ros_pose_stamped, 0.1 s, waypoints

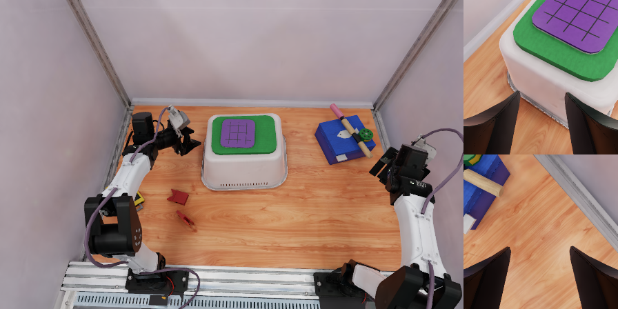R 307 -439 183, 59 -46 -66, -64 -76 -4, 69. L 436 205 198, 53 -79 -29, -84 -54 -7, 51. Camera -89 48 970, 51 3 -86, 3 -100 -1
right_pose: {position: {x: 0.3067, y: -0.4394, z: 0.1825}, orientation: {x: 0.853, y: -0.321, z: 0.392, w: 0.124}}
right_gripper: {position: 0.0694}
left_pose: {position: {x: 0.4357, y: 0.2054, z: 0.1979}, orientation: {x: 0.696, y: -0.402, z: 0.534, w: 0.262}}
left_gripper: {position: 0.0514}

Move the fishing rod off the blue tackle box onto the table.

right_pose: {position: {x: 0.3707, y: -0.4287, z: 0.1983}, orientation: {x: 0.867, y: -0.241, z: 0.425, w: 0.097}}
right_gripper: {position: 0.0663}
left_pose: {position: {x: 0.4494, y: 0.1511, z: 0.2230}, orientation: {x: 0.621, y: -0.538, z: 0.437, w: 0.366}}
left_gripper: {position: 0.0471}
